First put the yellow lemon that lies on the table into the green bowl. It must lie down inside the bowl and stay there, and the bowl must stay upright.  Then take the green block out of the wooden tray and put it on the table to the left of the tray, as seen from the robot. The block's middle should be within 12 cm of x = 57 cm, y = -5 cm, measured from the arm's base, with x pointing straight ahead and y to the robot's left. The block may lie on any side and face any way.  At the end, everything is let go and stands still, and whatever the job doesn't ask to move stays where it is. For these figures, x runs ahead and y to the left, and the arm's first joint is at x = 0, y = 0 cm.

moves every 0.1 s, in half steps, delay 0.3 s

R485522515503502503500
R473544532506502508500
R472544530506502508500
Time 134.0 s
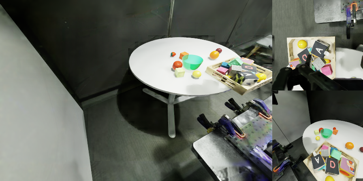C545 R637537361532595494410528467088e638454249

R463556536507504510500
R457562541509506511500
R451570548510506513500
R448576549510506513500
R447578552511506515500
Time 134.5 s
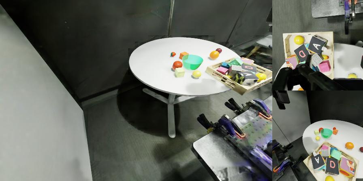C545 R633543366529596497409526469088e636453254

R447576552511506515500
R447576552509508516500
R448576551509508516500
R448576551509508516500
R451576552511508515500
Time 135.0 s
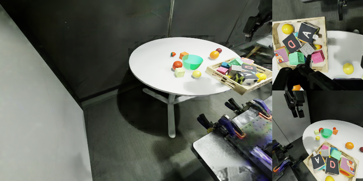C545 R624557376522598503406521472088e634451264

R451578552511506515500
R450576550511506515500
R450578550511506515500
R452578550511508515500
R454578549511508515500
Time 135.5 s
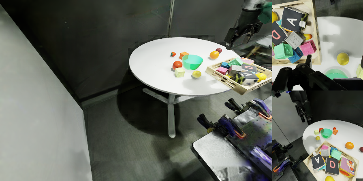C545 R615570385514599508404515476088e631450277

R455580551509508516500
R455580551508508514500
R455580553510506513500
R459580555510506513500
R460578553510506513500
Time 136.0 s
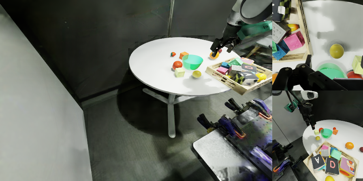C545 R607585393505599514403508479088e626452292

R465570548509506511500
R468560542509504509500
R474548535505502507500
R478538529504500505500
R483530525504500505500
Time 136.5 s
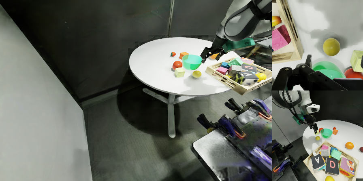C545 R601599400499598519401503483088e622457305

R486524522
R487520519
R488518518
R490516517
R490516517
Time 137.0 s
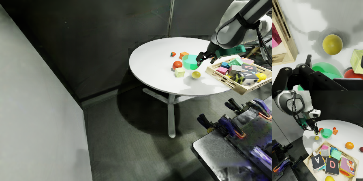C545 R598605403498598520401501484088e619460313

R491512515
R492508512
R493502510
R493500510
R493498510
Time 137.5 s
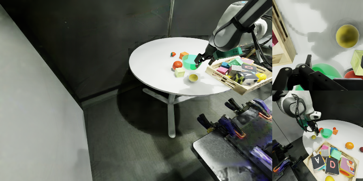C545 R597608404498598520401501484088e618462315

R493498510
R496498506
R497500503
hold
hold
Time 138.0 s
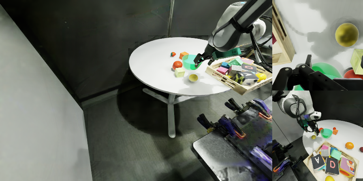C545 R596608405497598521401500484088e618463316

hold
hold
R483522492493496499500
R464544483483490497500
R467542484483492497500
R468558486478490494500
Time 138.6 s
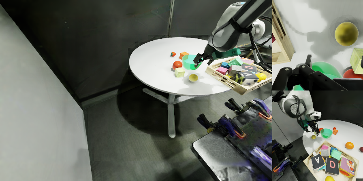C545 R596608405497598521401500483088e617464317

R473564488476488495500
R475568489475488493500
R477564493478490494500
R488556497482494495500
R496546500488496497500
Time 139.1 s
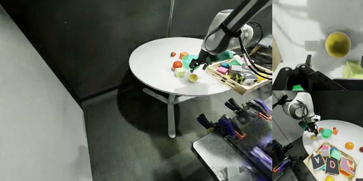C545 R589618402498600510403500476088e615468323

R500536500490498498500
R504528498492498497500
R504522498493498499500
R503518497493498499500
R503516497493500499500
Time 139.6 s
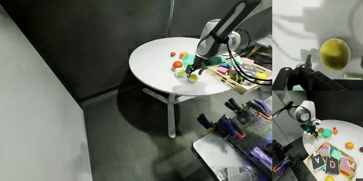C545 R587627401499600503404500473088e612474329

R505516496495500498500
R505512496495500498500
R505508496
R505502496
R505500498
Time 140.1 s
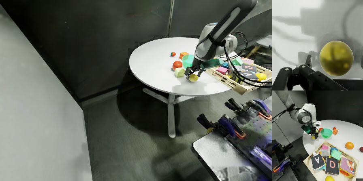C545 R587631401499600502404500472088e612477332

R505498496
R505498496
R505498496
R504498498
R504498498
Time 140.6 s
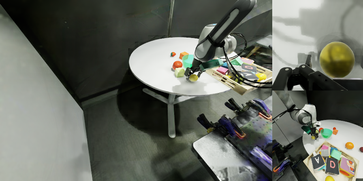C545 R587632401499600501404500472088e612477332

hold
hold
hold
hold
R500498500500500500460
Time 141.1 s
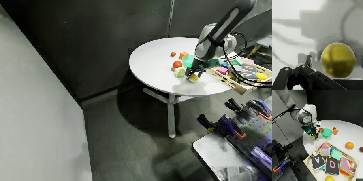C545 R587631401500600500404500472088e612477332

R500498500500500500460
R502498499500500500460
R502498499500500500460
R500498500500500500460
R500498500499498498460
R500498500499498498460
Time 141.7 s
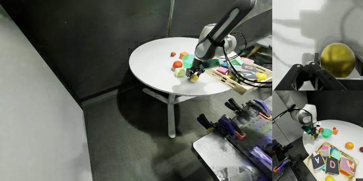C545 R587631401499600500404499472056e612477332

R500498500500500500460
hold
hold
hold
hold
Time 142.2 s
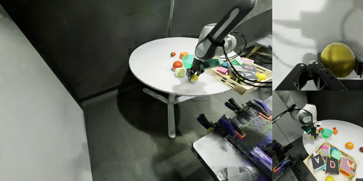C545 R587631401500600499404500472056e613476331

R501472502
R501444502
R502404505500498500490
R503374507500494500490
R510358526500490500490
R516354546500488500490
R521386563500488500490
R522422575500490500490
R519456583498490501490
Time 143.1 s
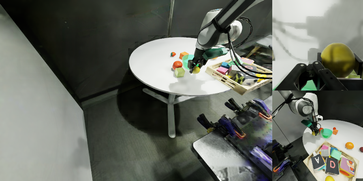C545 R588611406500600500405500469056e615469325

R510484563498492501490
R508504573498492501490
R506516578498492501490
R506522583498492501490
R507522580498492501490
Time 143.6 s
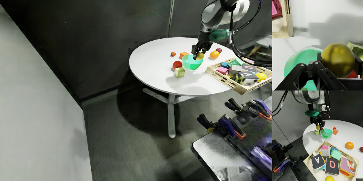C545 R593597420500600501407500464056e619468324

R503522560498494501490
R501522552
R499520547
R499518542
R500516539
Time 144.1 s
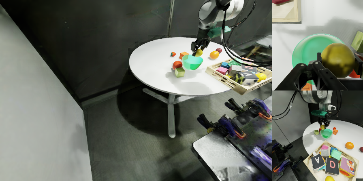C545 R595598430500600500408500461056e619472329

R500516535498496501490
R499516533
R499518531
R498518529
R498518525
